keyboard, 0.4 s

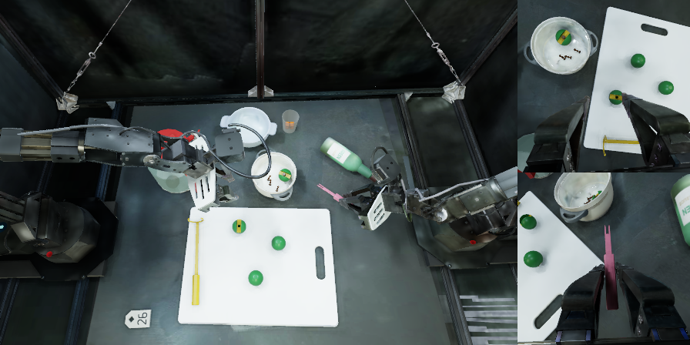R 200 735 288, -70 61 38, 64 30 71, 12. L -65 649 281, 55 83 4, 20 -9 -98, 38. Camera 811, -1 90 44, 100 1 0

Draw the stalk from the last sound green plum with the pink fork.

R> d10 f14 s6 i8 e1 l3 x12 L> a34 r10 w29 k1 q5 j7 x1
